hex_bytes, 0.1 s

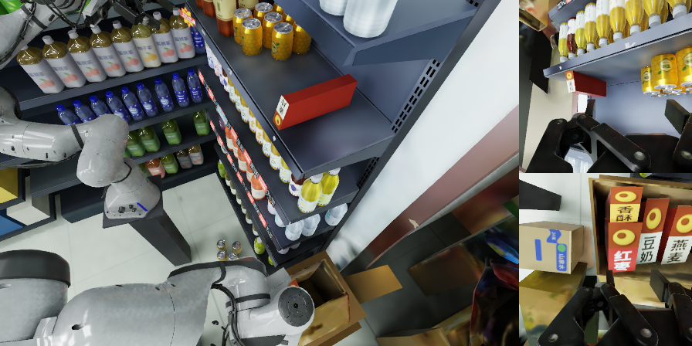R 65 913 54, -1 100 -1, 86 1 50, 52. L -245 387 730, 84 52 -18, 20 1 98, 88. Camera 545, 0 85 53, 100 0 0

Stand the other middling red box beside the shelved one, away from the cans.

8008008008008008006AC80080080080080080001B
